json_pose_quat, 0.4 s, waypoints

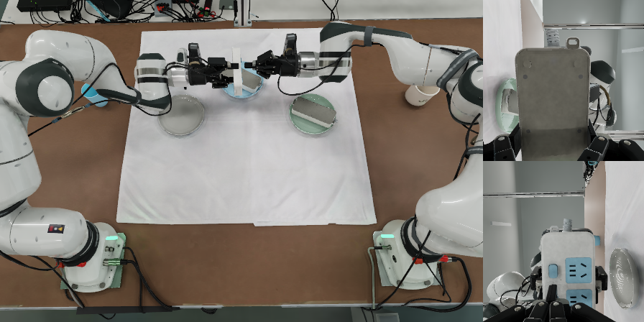R 582 -3 207, 1 100 2, 0 2 -100, 0. L 564 33 188, 1 -100 1, 0 1 100, 71. Camera -95 18 1033, 36 1 -93, -1 -100 -1
{"right": {"position": [0.582, -0.003, 0.207], "rotation": [0.715, -0.699, 0.004, -0.002], "gripper": 0.000}, "left": {"position": [0.564, 0.033, 0.188], "rotation": [0.712, 0.702, 0.003, 0.001], "gripper": 0.071}}

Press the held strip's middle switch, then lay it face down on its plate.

{"right": {"position": [0.572, -0.035, 0.204], "rotation": [0.705, -0.709, -0.006, 0.006]}, "left": {"position": [0.571, 0.041, 0.185], "rotation": [0.712, 0.702, 0.008, 0.003], "gripper": 0.030}}
